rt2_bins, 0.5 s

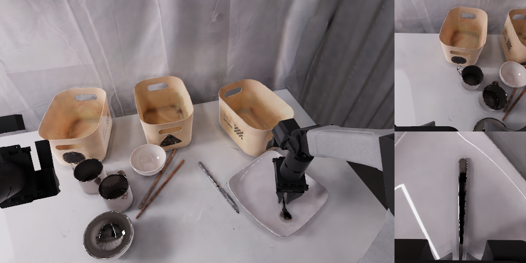R 279 -280 27, 13 -6 -99, -37 -93 1, 20. L 337 295 249, 76 -1 -65, -1 -100 0, 74. Camera -24 63 703, 67 -19 -72, -27 -96 0

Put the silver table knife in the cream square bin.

0 149 161 168 123 106 178 187 128 128 128 128 128 128 1
